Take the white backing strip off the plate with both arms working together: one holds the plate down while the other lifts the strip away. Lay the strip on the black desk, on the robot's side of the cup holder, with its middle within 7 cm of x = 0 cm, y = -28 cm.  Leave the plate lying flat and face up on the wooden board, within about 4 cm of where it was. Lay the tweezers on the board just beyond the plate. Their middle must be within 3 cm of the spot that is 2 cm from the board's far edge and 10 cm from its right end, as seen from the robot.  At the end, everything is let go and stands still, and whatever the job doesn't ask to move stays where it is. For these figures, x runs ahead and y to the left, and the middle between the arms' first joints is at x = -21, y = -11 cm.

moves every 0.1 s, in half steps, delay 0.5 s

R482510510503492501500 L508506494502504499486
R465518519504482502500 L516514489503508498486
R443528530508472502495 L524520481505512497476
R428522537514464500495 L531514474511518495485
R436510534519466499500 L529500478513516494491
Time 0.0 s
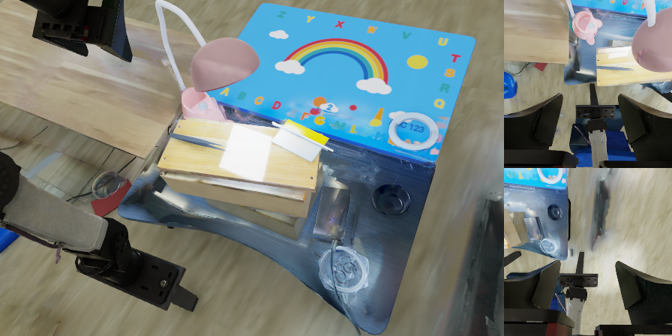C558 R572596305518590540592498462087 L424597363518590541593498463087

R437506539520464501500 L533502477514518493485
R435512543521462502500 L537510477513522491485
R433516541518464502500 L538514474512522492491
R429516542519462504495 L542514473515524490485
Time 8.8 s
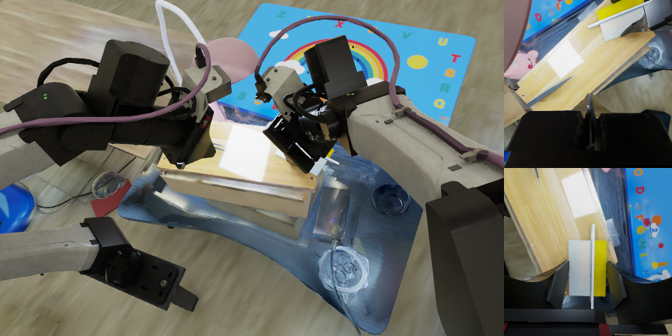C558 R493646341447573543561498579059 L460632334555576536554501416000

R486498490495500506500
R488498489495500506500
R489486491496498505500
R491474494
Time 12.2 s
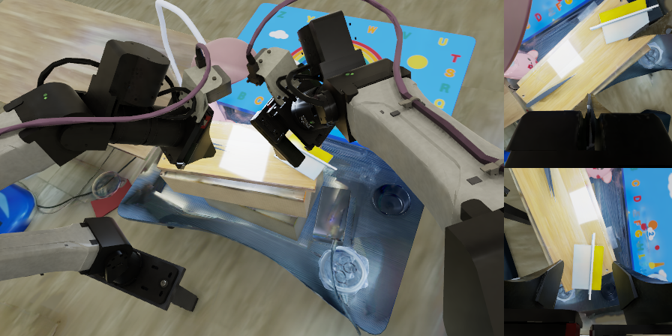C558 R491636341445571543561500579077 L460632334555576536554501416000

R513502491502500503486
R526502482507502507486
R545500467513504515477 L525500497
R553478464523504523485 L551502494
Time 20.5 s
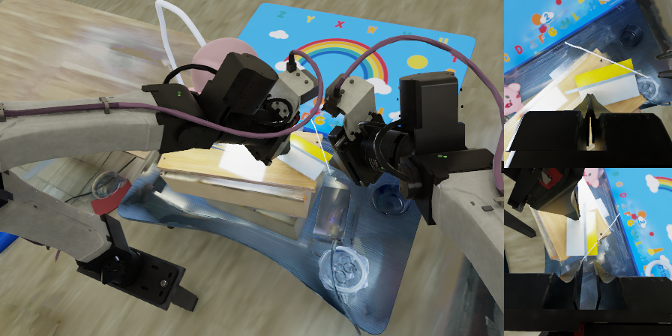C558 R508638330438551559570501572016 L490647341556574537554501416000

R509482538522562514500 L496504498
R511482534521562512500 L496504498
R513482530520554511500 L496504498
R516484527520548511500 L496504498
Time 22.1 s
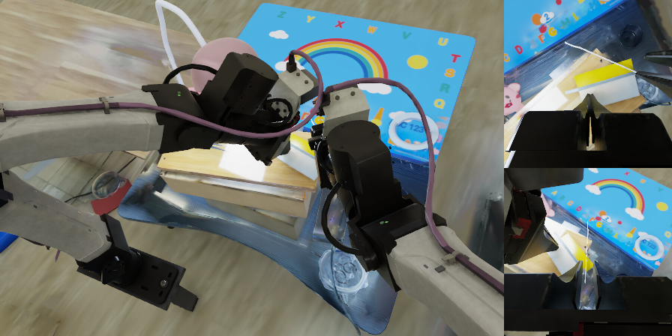C558 R506637335482538591598503518017 L490647341556574537554501416000

L496504498
L496504498
L496504498
L496504498
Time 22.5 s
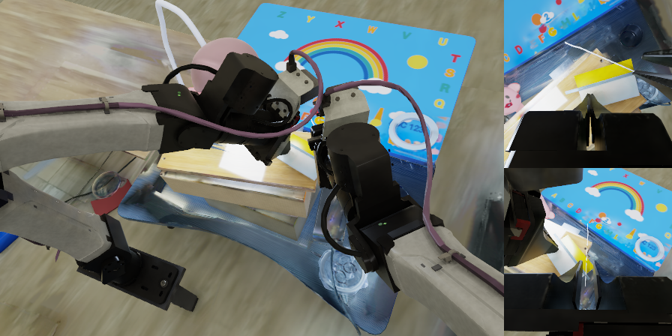C558 R506637336482536592598503518017 L490647341556574537554501416000

L496504498
R499514498 L496504498
R496524498499502498500 L496504498
R494532499 L496504498
R496530501503504501500 L496504498
R499518506504506502500 L496504498
R500510507507504503500 L496504498
R500504507507504503500 L496504498
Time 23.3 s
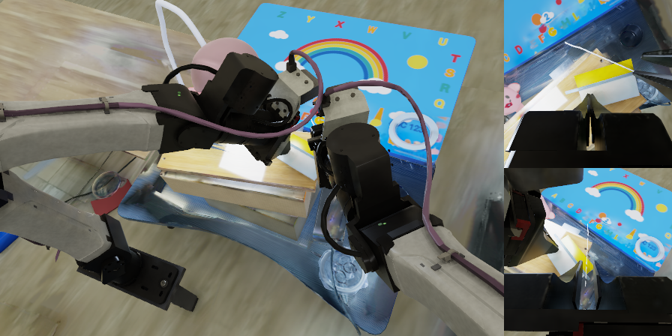C558 R506638336482536591598503518017 L490647341556574537554501416000

R501508504 L496504498
R501508502 L496504498
R502510499 L496504498
R503510498 L496504498
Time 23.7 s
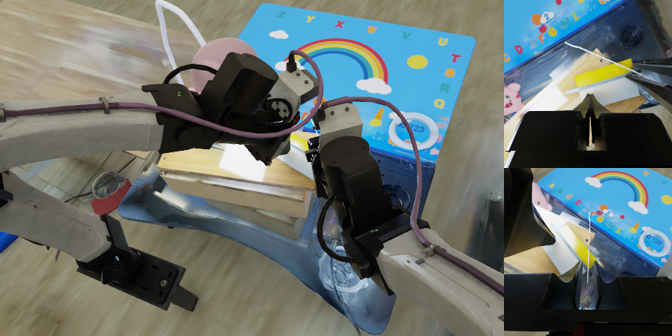C558 R505644335483538591598502517017 L490647341556574537554501416000

R503510498 L496504498
R503510498 L496504498
R504510495 L496504498
R504510495497500499494 L496504498
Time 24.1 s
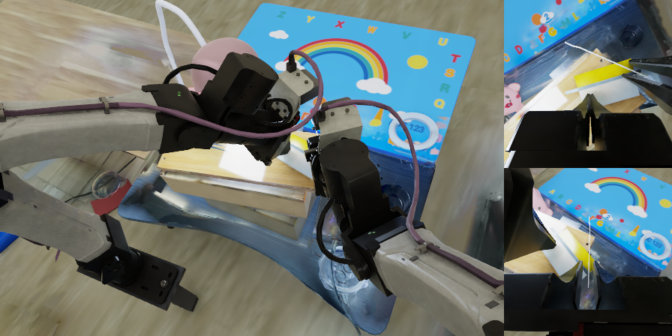C558 R505644336483535592599503517017 L490647341556574537554501416000

R504510495496500498494 L496504498
R502508496 L496504498
R502508496 L496504498
R502508496 L496504498
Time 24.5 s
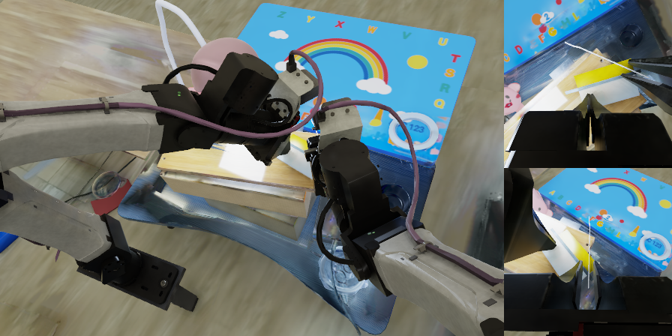C558 R505644336484534593599503516017 L490647341556574537554501416000

R502508496 L496504498
R501508497 L496504498
R499508496 L496504498
R499508496 L496504498
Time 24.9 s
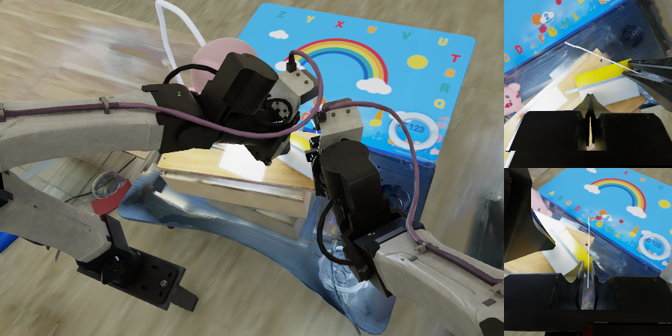C558 R505644336484534593599503516011 L490647341556574537554501416000

R501508497 L496504498
R502508496 L496504498
R501506497496500498489 L496504498
R501506497497500499489 L496504498
R499506496 L496504498
R501504497 L496504498
R498504497 L496504498
R499504498 L497504499
L496504498
L497504499
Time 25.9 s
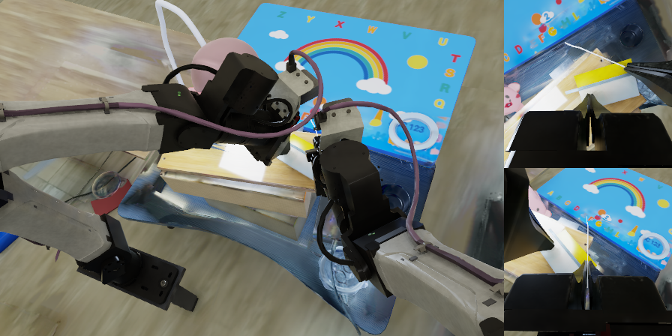C558 R505644336485534593599503515002 L490647341556574537554501416000

R499498498 L496504498
R499492498 L496504498
R499482498 L497504499
R499470498 L497504499
R497458499 L497502499
R498446501 L496504498
R496450505 L496504498
R497454509508500504499 L497504499
R495456513511500505499 L497504499
R494456516513500505499 L497504499
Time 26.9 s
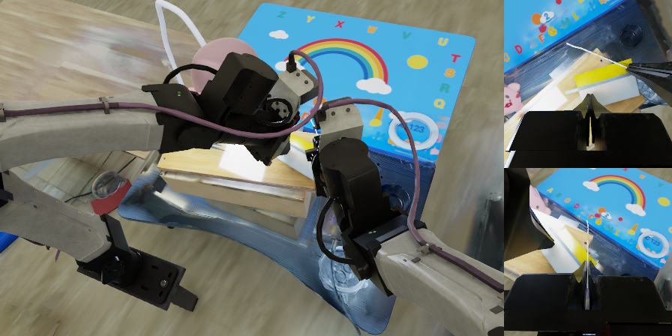C558 R505644335485537592599502516002 L490647341556574537554501416000

R493456515513500505499 L496504498
R493456515515500507499 L496504498
R494458516515500507499 L496504498
R494458516515500507499 L497504499
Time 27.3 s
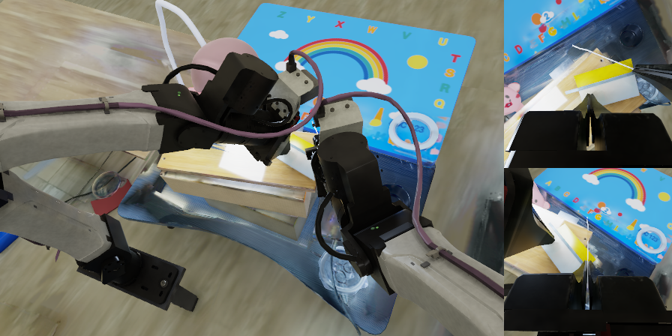C558 R506643334485541590599501516002 L490647341556574537554501416000

R494460516513500505499 L497504499
R493464515513502505499 L497504499
R496474512511502505499 L497502499
R500486510507502503499 L497504499
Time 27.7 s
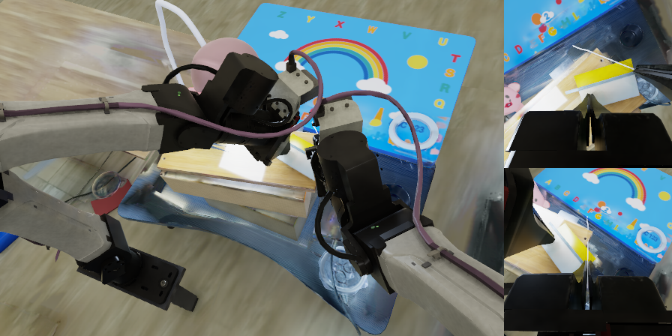C558 R506643334485542590599501516002 L490647341556574537554501416000

R500488507507502503499 L496504498
R499490506 L498504497
R501494504 L497504499
L497504499
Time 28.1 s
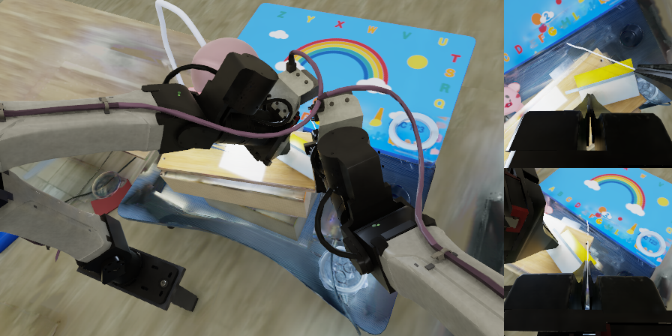C558 R505639335484539591599502517002 L490647341556574537554501416000

L497504499
R501504497 L496504498
R501506497 L497504499
R502506499 L497504499
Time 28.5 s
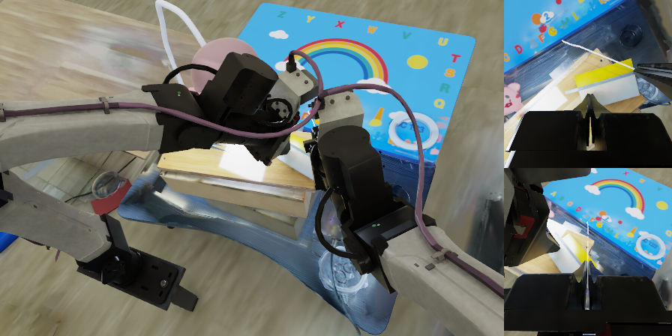C558 R505638335484536592599503517002 L490647341556574537554501416000

R503506498 L497504499
R502506499 L498504497
R502506499 L496504498
R503506498 L497504499
